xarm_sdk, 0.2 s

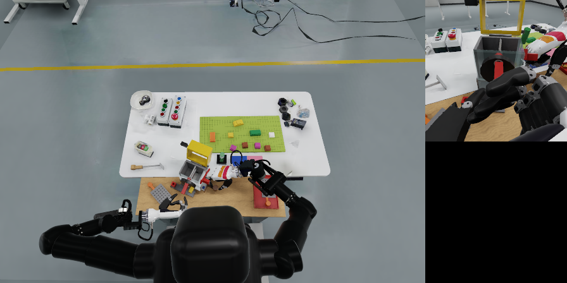R 309 -41 91, -67 36 -64, 42 90 7, 32, tips -71 110 181, -80 171 201, -69 120 145, -87 120 134, -108 124 126. L 247 124 180, 85 -33 -42, -36 -93 1, 33, tips -1 139 171, 4 196 183, 17 143 132, 32 153 122, 53 161 116. Camera 17 -17 1193, 45 -1 -89, -1 -100 0
right.set_servo_cartesian([309.1, -40.9, 91.3, 174.0, -49.6, 159.5])
right.set_gripper_position(292)
right.move_thumb(-71.0, 110.4, 181.1)
right.move_index(-80.1, 171.4, 200.6)
right.move_middle(-69.1, 119.9, 144.6)
right.move_ring(-87.2, 119.6, 134.3)
right.move_little(-107.9, 124.0, 126.4)
left.set_servo_cartesian([246.7, 123.7, 179.8, 178.8, -65.1, -19.9])
left.set_gripper_position(296)
left.move_thumb(-0.8, 138.8, 171.4)
left.move_index(4.3, 195.6, 183.4)
left.move_middle(16.6, 143.5, 131.7)
left.move_ring(32.3, 152.7, 122.2)
left.move_little(53.1, 161.1, 115.9)

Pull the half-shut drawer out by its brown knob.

right.set_servo_cartesian([306.7, -40.6, 88.0, 173.9, -50.0, 159.6])
right.set_gripper_position(346)
right.move_thumb(-70.9, 110.7, 181.0)
right.move_index(-80.1, 170.8, 200.6)
left.set_servo_cartesian([246.7, 123.7, 179.8, 179.0, -65.1, -20.0])
left.set_gripper_position(330)
left.move_thumb(-0.8, 139.1, 171.3)
left.move_index(4.4, 195.2, 183.3)
